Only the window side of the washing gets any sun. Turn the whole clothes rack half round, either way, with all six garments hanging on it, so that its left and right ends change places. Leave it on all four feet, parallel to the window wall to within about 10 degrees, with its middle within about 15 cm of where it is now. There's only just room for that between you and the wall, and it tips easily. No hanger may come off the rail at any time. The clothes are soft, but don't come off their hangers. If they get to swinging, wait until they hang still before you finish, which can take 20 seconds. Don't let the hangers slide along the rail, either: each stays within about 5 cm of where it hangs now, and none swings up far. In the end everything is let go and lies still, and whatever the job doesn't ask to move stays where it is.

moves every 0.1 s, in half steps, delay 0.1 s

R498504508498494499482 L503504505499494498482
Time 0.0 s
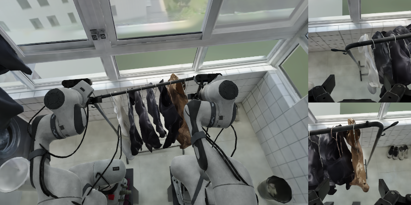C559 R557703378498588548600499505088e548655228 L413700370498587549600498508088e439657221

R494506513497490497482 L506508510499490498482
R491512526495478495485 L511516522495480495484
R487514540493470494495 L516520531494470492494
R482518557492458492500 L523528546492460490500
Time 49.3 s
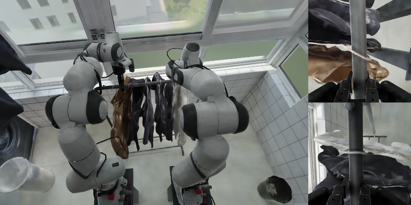C559 R543742435499599516515516402024e545632313 L446739415506592462516461409023e426642327

R496502507 L503504497
R496512507 L503512497
R496522507 L502520499
R496534505 L502532499
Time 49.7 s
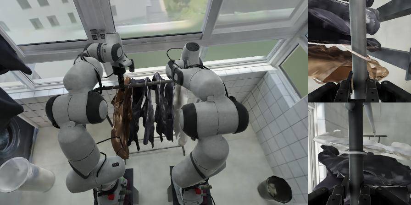C559 R543742435500599516516516403024e545632313 L446739415506592461516461409023e426642327

R496544507 L502540499
R496538507 L502534499
R496540507 L502534501
R496536505 L502530501
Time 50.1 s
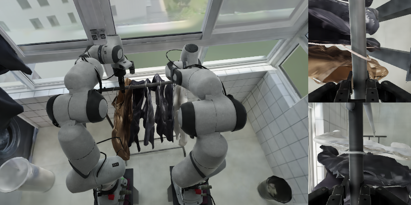C559 R544747436501599515516514402024e544633316 L446744414507591460515459410023e426644329

R495534505 L502526501
R495528503503502505490 L502520499
R496528501503502505490 L501518498
R496528501503502505490 L501520498
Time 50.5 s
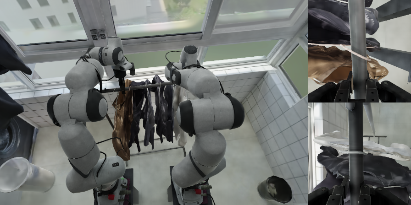C559 R544749436501599515517514402024e543634317 L446747415507591460515459410023e425644330

R496530501503502505490 L501522498
R496534499503502505490 L501526498
R496536499 L501528498
R496536499 L501528498
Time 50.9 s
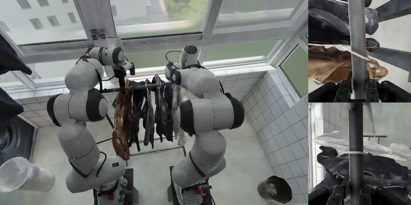C559 R544749436501599515517515403024e543634317 L446747415507591460515459410023e425644330

R494536498 L501528498
R495536496 L499528498
R495536496 L499528498
R493536494 L499528498
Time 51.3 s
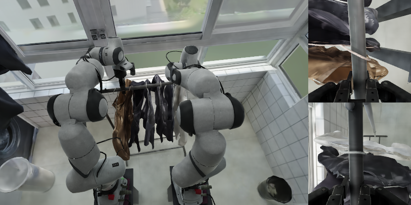C559 R544749437500599516517516403024e543634318 L447747415506591460515460410024e426644330

R492536492 L495528496
R489534489 L493526496
R487534488 L490526497
R487532486 L488526499
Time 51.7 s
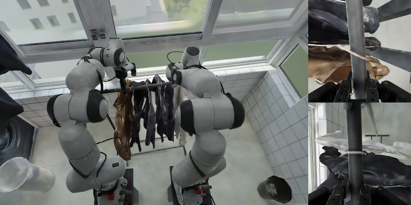C559 R545749438499598518516518403024e543634318 L448747414506592462515462409024e426643329

R487532486 L489524501
R488534484 L489524503
R488534484 L488524505
R488534484494502500490 L488524505
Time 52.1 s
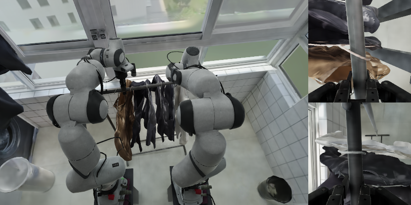C559 R544749438499598519516518403024e543634318 L448747414506592462515462409024e426643328

R494534486494502500490 L495524505
R500534485494502500490 L500524506
R511534489494502500490 L512524510
R524534490494502500490 L524524511
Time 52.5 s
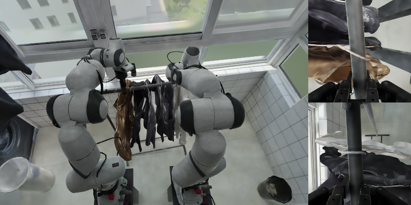C559 R545749438499598519516519403024e543634318 L448747414506592462515462409024e427643328

R531532492 L532524513
R537530494 L537522514
R535526495 L535522516
R528520495 L529520516
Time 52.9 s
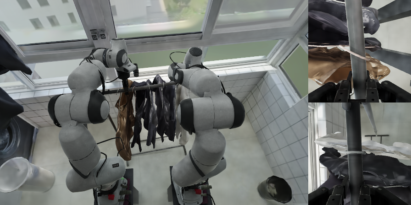C559 R549751438498598518516518403024e544634319 L452748414505593463515462409024e428643328

R520516495 L519518515
R511512497 L512516518
R507510496 L508516517
R505510497 L505516518
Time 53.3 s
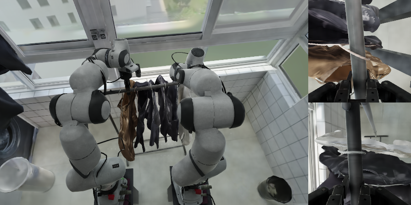C559 R551752438498598518516518403024e544635319 L454748414505593463515463409024e428643329

R505504495496500499540 L505510520497500497540
R505498495496500499540 L504504522497500497540
R504488493496500499540 L503496526497498497540
R505484489496500499540 L501486525497498497540
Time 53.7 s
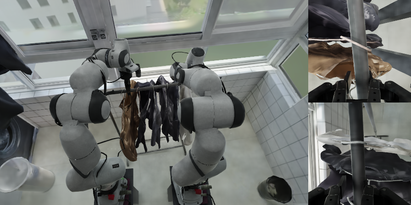C559 R551751439498598518516518403043e544634319 L454749414506593463515462409041e428643329

R505474483494500498540 L500470529497498497540
R506466477494500498537 L501458527496500499538
R510458465492500498528 L501442525494500498529
R514452456488502497519 L501432527494500500520
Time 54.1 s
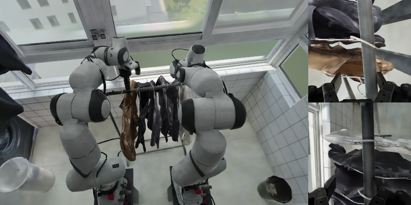C559 R550744441497598522516522404079e545633317 L454745418507593464515464408077e428644330

R519444447487502496510 L500420529494500500511
R522436444487502496500 L501412534492500500500
R522440442487502494500 L502416532492500500500
R525448440487504494500 L504424530494500500500
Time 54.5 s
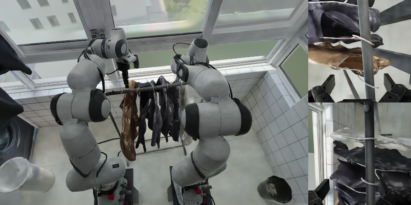C559 R549732439496598521517522404088e547631310 L452733422507593465515464408089e428645331

R526468443487504494500 L504444524494500500500
R525484447487504494500 L503460518491500502500
R525504455487504494500 L504476509491500502500
R524518459488504492500 L505488505491500502500
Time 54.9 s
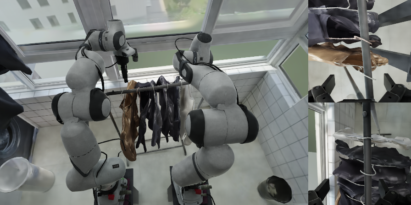C559 R549723436495597522517522404088e549630305 L452726425508594465515465408089e428646332

R525528463486504492500 L506494502491500502500
R525532463486504492500 L504496499493500502500
R522532465488504492500 L504494499493500502500
R524530465488504492500 L504494501495500503500
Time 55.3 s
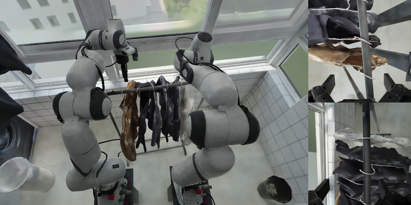C559 R550723436496598521517522404088e549630304 L453726425508593464514463408089e428647334

R520526472489504495500 L501492502
R516518480492502498500 L501494504
R511510491 L499496502
R505504497
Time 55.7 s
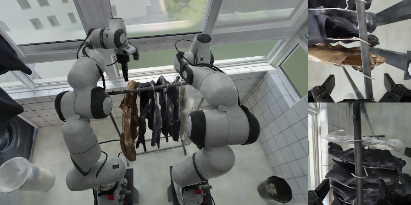C559 R552726432498599516516516403088e549630304 L453725426507592462514462409089e428648335

hold
hold
hold
hold
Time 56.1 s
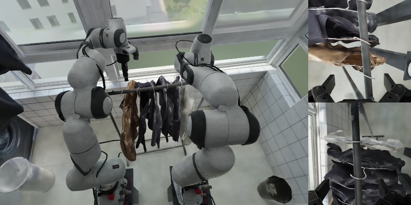C559 R552727431498599516516516403088e549630304 L453725426507592462515462409089e428648336

hold
hold
hold
hold
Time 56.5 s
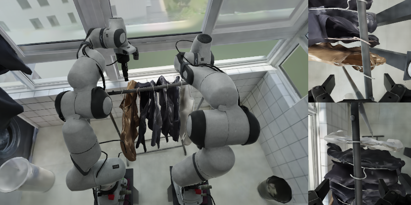C559 R552727431498599516516516403088e549630304 L453725426507592462515462409089e428648336

hold
hold
hold
hold
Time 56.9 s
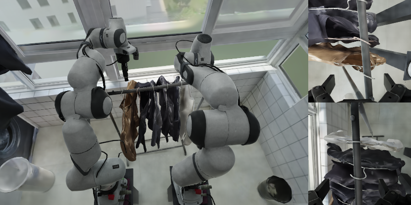C559 R552727431498599516516516403088e549630304 L453725426507592462515462409089e428648336

hold
hold
hold
hold
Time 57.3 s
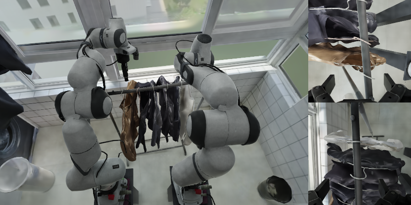C559 R552727431498599516516516403088e549630304 L453725426507592462515462409089e428648336

done
